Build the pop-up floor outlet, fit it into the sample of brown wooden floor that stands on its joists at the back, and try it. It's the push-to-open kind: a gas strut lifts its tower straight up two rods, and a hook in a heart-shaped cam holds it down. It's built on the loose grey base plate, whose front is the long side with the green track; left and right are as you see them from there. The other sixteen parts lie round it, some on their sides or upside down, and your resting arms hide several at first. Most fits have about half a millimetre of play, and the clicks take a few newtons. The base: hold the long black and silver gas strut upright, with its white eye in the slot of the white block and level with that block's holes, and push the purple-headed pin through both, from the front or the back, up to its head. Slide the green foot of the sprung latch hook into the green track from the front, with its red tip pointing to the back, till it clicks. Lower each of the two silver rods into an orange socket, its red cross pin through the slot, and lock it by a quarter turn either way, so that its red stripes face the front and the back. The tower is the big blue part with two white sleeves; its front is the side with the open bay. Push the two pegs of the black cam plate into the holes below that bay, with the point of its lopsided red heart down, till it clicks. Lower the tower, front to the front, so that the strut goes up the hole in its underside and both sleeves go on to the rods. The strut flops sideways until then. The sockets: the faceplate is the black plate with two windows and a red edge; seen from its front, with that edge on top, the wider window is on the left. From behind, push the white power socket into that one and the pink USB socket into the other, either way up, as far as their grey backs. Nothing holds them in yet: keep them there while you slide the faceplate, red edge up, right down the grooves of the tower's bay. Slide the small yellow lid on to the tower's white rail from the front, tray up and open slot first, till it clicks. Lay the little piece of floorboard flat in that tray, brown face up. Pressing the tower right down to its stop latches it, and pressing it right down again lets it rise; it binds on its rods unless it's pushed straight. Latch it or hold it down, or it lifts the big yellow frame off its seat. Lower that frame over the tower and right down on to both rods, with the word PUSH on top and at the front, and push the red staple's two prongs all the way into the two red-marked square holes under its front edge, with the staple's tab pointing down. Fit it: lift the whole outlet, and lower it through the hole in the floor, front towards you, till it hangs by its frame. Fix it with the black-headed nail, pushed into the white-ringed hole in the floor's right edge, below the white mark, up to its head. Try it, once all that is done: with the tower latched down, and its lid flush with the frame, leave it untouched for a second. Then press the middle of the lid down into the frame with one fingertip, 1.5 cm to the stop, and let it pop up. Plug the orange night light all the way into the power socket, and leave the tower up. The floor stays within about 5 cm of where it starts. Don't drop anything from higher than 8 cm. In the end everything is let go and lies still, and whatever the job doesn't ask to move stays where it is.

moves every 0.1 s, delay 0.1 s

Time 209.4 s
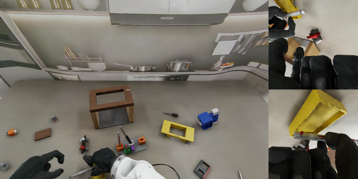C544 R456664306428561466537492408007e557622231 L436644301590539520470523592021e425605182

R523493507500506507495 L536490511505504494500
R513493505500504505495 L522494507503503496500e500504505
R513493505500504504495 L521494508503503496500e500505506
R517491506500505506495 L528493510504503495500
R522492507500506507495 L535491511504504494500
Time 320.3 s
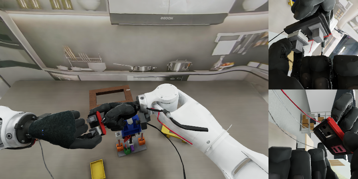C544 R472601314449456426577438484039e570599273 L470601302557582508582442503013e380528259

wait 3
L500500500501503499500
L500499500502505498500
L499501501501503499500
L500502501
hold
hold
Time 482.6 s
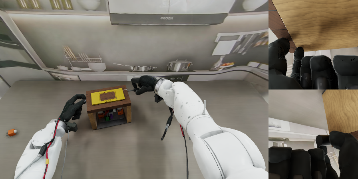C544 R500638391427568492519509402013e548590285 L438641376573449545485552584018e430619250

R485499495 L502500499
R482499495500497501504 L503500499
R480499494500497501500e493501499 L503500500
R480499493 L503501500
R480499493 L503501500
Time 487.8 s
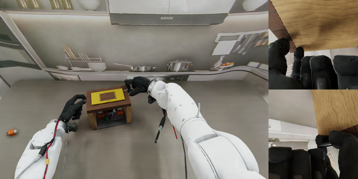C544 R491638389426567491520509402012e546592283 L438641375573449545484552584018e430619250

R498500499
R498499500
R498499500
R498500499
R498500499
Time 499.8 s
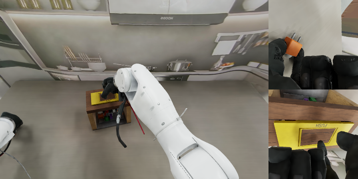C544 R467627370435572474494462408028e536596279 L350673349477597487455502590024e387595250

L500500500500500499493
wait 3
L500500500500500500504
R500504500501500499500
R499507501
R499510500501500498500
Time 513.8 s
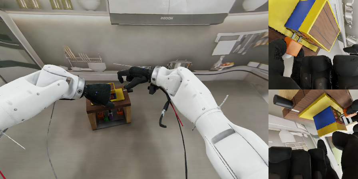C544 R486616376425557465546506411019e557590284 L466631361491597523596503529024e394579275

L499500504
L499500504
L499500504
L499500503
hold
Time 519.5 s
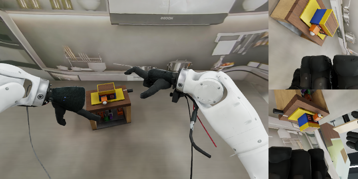C544 R503601352426557464546505411093e581601264 L448617340491597523596503528094e376567255

L498498499
hold
hold
hold
hold
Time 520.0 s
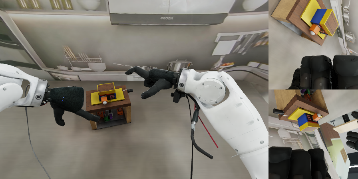C544 R504601351426557465546505411093e582601264 L448616340491597523596503528094e376566254

hold
hold
hold
hold
hold
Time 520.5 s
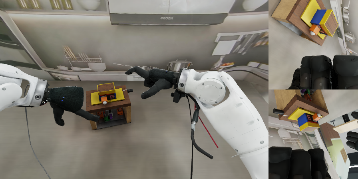C544 R504601351426557465546505411093e582601264 L448616340490597523596503528094e375566254

hold
hold
hold
hold
hold
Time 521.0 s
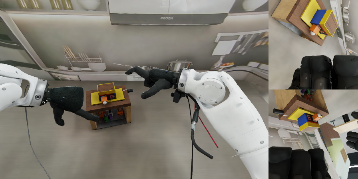C544 R504601351426557465546505411093e582601264 L448616340491597523596503528094e375566254

done
